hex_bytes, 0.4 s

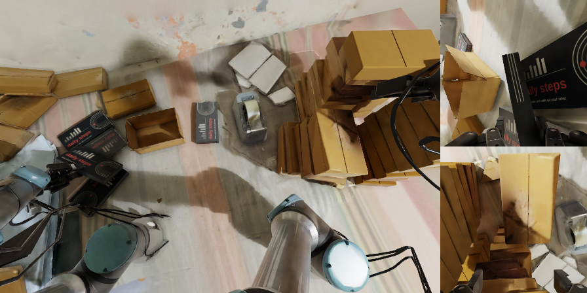R 383 364 266, 1 90 44, -100 -3 8, 87. L -539 656 177, 51 66 56, -51 75 -42, 43. Camera 761, -3 93 37, 100 3 0

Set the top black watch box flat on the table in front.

80080080080080080001A80180180480080080085C
